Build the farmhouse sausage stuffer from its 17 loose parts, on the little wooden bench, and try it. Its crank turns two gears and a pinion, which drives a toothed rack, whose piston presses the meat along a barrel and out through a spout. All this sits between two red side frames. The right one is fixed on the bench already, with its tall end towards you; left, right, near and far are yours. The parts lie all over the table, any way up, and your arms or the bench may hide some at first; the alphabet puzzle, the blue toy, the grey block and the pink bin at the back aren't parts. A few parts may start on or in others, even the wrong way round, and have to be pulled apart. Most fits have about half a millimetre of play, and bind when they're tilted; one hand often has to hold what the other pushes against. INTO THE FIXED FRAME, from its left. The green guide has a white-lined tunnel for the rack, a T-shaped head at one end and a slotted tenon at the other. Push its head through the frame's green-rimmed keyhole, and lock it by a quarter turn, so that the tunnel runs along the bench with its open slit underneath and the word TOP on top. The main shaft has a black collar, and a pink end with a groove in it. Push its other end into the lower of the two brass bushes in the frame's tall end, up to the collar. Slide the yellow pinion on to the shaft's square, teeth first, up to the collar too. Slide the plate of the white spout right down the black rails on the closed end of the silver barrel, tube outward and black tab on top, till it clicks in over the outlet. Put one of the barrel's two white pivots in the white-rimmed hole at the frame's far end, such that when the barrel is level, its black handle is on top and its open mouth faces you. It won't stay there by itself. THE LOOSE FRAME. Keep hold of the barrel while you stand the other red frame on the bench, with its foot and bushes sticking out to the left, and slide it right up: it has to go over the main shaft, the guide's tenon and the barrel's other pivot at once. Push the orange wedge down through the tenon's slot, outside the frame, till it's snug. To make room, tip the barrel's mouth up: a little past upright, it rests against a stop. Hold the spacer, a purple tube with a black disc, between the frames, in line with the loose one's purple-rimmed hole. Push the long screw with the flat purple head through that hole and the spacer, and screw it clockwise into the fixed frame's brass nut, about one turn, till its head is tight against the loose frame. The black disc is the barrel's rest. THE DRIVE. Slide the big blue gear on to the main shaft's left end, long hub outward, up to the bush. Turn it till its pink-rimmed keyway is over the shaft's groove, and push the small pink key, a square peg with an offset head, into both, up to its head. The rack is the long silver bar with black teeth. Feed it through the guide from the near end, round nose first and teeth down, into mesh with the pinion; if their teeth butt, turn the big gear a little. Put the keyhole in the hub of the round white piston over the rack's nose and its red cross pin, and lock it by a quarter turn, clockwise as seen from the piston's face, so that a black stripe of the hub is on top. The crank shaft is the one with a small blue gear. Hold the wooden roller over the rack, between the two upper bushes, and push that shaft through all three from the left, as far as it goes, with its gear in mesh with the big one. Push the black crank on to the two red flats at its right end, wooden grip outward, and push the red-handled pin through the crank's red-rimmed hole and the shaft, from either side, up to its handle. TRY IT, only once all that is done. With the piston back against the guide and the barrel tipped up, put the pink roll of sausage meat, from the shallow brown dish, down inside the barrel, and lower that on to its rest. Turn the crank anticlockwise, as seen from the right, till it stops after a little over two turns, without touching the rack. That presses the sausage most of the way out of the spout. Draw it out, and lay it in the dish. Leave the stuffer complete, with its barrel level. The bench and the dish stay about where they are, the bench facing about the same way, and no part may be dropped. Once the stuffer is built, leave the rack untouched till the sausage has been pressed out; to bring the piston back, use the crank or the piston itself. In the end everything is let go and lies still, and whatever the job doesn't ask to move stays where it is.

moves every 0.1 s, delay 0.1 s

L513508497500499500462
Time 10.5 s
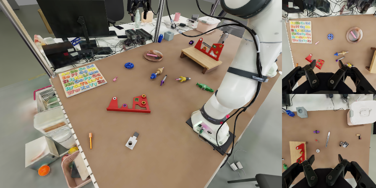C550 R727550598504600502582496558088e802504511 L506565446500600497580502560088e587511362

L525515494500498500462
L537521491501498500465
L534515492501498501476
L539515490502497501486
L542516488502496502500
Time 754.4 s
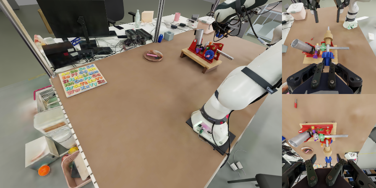C550 R689576494457587474553500415078e835502495 L660589476544585530554501416020e630503340

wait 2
R494510495500500500492
R489519491500500499492
R488520491500500499494
R485523492
R484522493
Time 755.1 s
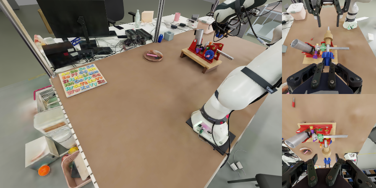C550 R687579492459587473553499415070e832501495 L660589476544585529554501416020e630502341

R485520493
R488514495
R490512496
R491510496
R491510496
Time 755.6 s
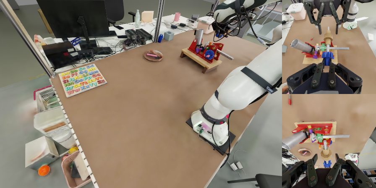C550 R684585490460588473553498415070e827501496 L660589476544585529554501416020e630502341

R491511496
R492510497
R492510497
R492510497
R494508497
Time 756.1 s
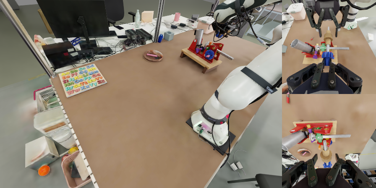C550 R683588489460588473553498415070e824501496 L660589476544585529554501416020e630502341

R495506498
R496504498
R496503498
R496503498
R496503499
R496503499
R497503499
R497503499
R497503499
R497503499
R497503499
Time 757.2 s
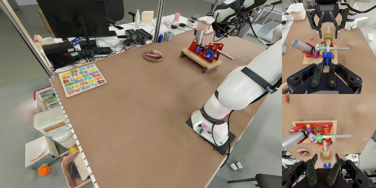C550 R682589489460588473553499415070e823501496 L660589476544585529554501416020e630502341

R498503499
R499503500
hold
hold
hold
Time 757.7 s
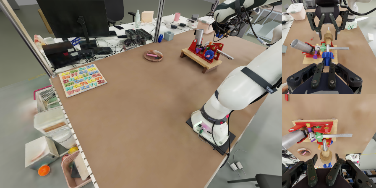C550 R681590488458587474553500415070e823501496 L660589476544585529554501416020e630502341

hold
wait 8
R501499499500500500460
R501499499500500500460
R501499500500501500460
R501499500500501500460
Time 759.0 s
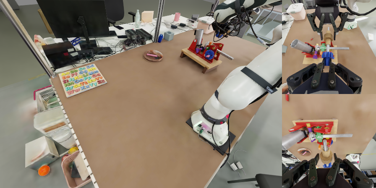C550 R681590489458587474553500415053e823501496 L660589476544585529554501416020e630502341

R501499500500501500460
R501499500500501500460
R501499500500501500460
R501499500500501500460
hold
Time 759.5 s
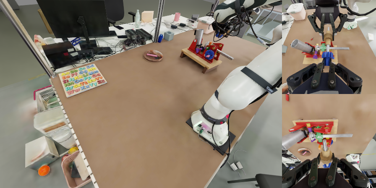C550 R681590489458587474553500415044e823501495 L660589476544585529554501416020e630502341

hold
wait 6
L498500499
L496500497
L493500496
L490500494
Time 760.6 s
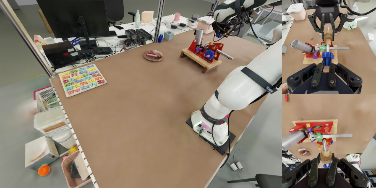C550 R681590489458587474552500415044e823501495 L660589476544585529554501416020e630502341

L485500490
L481501486
L478501484
L477501482
L478500482
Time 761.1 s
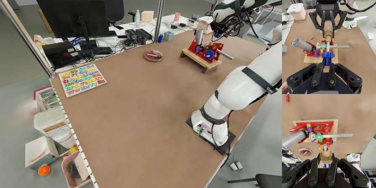C550 R681589489458587475552500414044e823501495 L655588474544585529553502415020e631503339

L478500481
L479500481
L479500481
L480500482
L481500482
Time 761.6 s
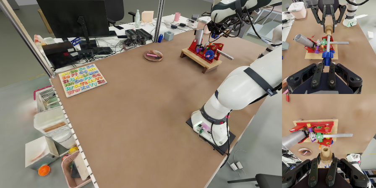C550 R681589489457587475552501414044e823501495 L648589470544585529553502416020e633503335

L481500482
L482500482
L482500482
L482499482
L482499481
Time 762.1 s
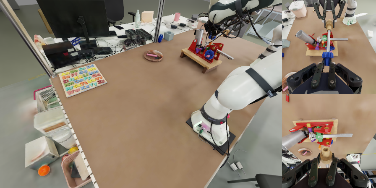C550 R681589489458587475552500415044e823501495 L641589466543585529554502416021e635503332

L483499482
L486499484
L491499487
L494499488
L496499488
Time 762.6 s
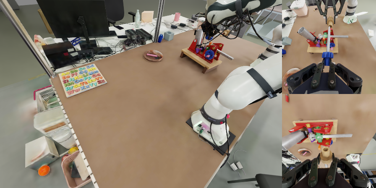C550 R681590488458587475552500415044e823501495 L634588462542586530554502416021e636504329

L496500487
L496500487
L496500487
L497500488
L500500490
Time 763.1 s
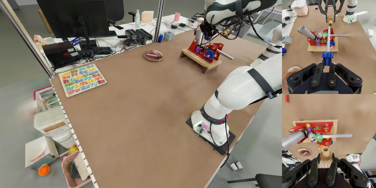C550 R681590488458587475552500415044e823501495 L631588461542585530555503416021e636504328

L502500491
L503500492
L503500493
L503500493
L503500493
L503500493
L503500493
L503500494
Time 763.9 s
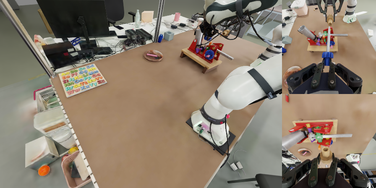C550 R681589489458587475552500415044e823501495 L631588459543585530554502416021e637504328

L502500496
L501500498
hold
hold
hold
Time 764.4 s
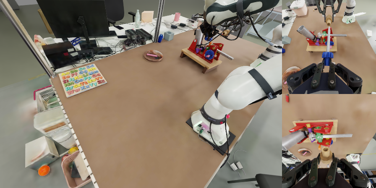C550 R681589489458587475552500415044e823501495 L631588458544585529554501416021e637504327

hold
R499509500 L494511496494500496490
R499518500 L488521492487500492490
R499527501 L482531491481499489490
R499534501 L478537493478499487490
R499536500 L479539496476499486490
R498536500 L481538500475499485490
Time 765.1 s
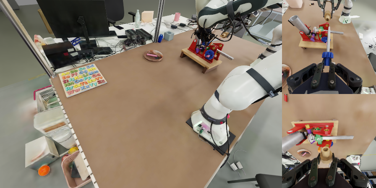C550 R682595489458587475553500415044e821500496 L627597452552584517554483417021e631503334

R498527500 L487526505481500489490
R498526500 L491524508484500490490
R498524500499500501490 L495522509486500492490
R499522500 L496519508488500495490
R499517501 L498518508489500496490
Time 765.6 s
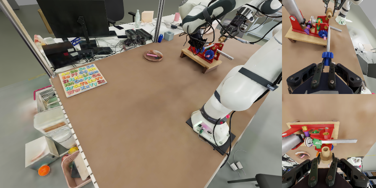C550 R682604489459587474553500415044e817501496 L624608451563577501550460423021e615502348

R499511501 L498515509491500497490
R498507500 L499514509492500498490
R499505500 L499510508493500499490
R499505500 L499509509494501500490
R499505500 L500508509494501500490
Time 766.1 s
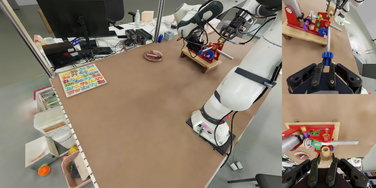C550 R682606489459587474554500416044e815501496 L624614451567574496548452426021e607503354

R499505500 L501509509495501500490
R499505500 L502510509495501500490
R499505500 L502511509495501501490
R499504500 L501508509495500501490
R499502500 L500506509496500502490
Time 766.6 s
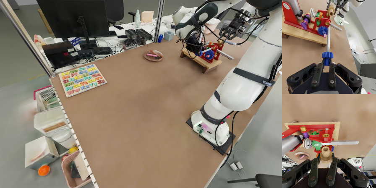C550 R681607489458587474553500415044e815501496 L624616451569572493547449428021e604504356

L499504509497500502490
L499503509497500503490
L499503509497500503490
L499503509497501503490
L499503509498501503490
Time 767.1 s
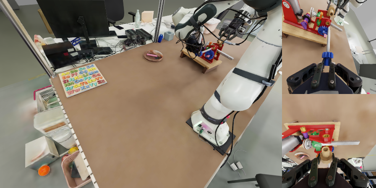C550 R681608489458587474553500415044e814501496 L624617451569572493547448428021e603505357

L499503509498501503490
L500503508498500502490
L500503508498500502490
L500503508497500502490
L500503508497500502490
L500503508498500502490
L500503508498501502490
L499503508498501503490
L499503508498501503490
L499503508498501503490
L500503508498501502490
L500503508498501502490
L500503508
L500503507
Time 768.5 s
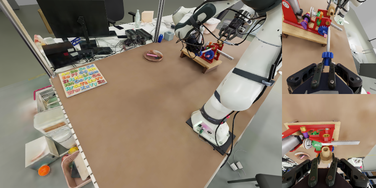C550 R681607489458587474553500415044e814501496 L624617452569572492546448428021e603505357

L499503506
L499503506
L499503506498500502490
L499502506
L500502506
L500502506
L500502506
L500503506
L500503506
L500502505
